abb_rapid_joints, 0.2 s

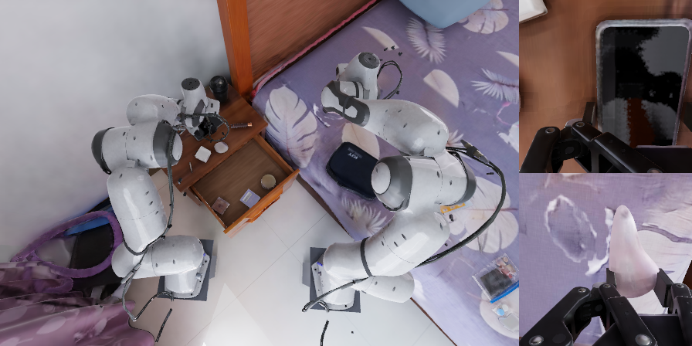R joints -18 25 22 -108 -5 138 -46, 665 -253 169, 13 10 -99, -77 64 -3, 44. L joints 10 39 -9 -110 12 149 37, 620 312 -6, 1 1 -100, 72 70 1, 89. Camera 10 18 1163, 31 1 -95, 7 -100 1
T_ROB_R: MoveAbsJ [-17.5,24.7,22.3,-107.7,-5.5,138.3,-45.5], vmax, fine, tool0;
T_ROB_R: g_MoveTo 44.0;
T_ROB_L: MoveAbsJ [9.9,38.9,-9.4,-110.2,12.1,148.9,36.9], vmax, fine, tool0;
T_ROB_L: g_MoveTo 88.8;

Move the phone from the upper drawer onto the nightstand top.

T_ROB_R: g_MoveTo 4.3;
T_ROB_L: MoveAbsJ [9.8,38.9,-9.2,-109.7,12.2,148.4,36.7], vmax, fine, tool0;
